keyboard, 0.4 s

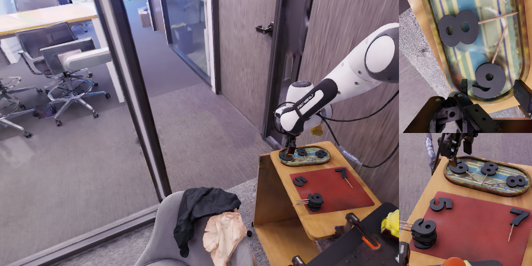R 330 796 782, 1 100 0, -22 0 -98, 60. Camera 839, -6 64 77, 100 10 0

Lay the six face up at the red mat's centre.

> x1
